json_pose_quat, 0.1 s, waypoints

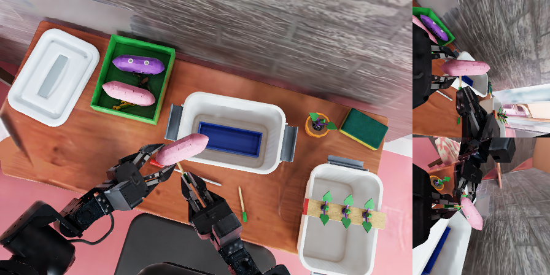R 247 79 177, 65 72 -23, 72 -69 -13, 9. L 283 147 170, 75 -53 -41, -66 -68 -33, 42. Camera 203 27 1049, 17 5 -99, 27 -96 0
{"right": {"position": [0.247, 0.079, 0.177], "rotation": [0.290, -0.735, -0.270, -0.549], "gripper": 0.009}, "left": {"position": [0.283, 0.147, 0.170], "rotation": [0.066, 0.739, -0.396, 0.540], "gripper": 0.042}}

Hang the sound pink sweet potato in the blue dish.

{"right": {"position": [0.254, 0.086, 0.182], "rotation": [0.290, -0.735, -0.271, -0.550], "gripper": 0.000}, "left": {"position": [0.282, 0.146, 0.170], "rotation": [0.067, 0.739, -0.397, 0.540], "gripper": 0.000}}
